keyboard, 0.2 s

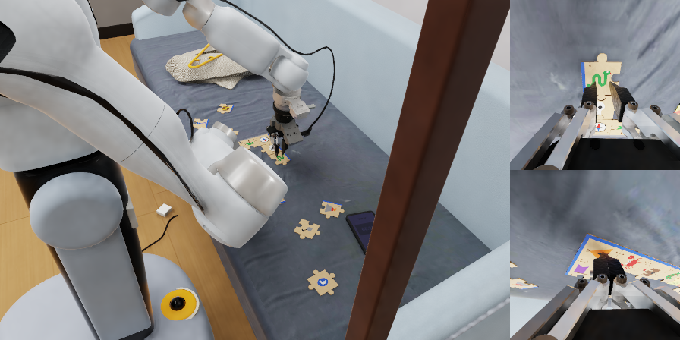R -15 812 829, 30 88 37, -78 0 63, 0. L 67 803 1034, -5 99 12, -90 0 -43, 18. Camera 823, -1 64 77, 100 1 0

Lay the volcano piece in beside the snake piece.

L> d7 r10 s9 k1 e13 z40
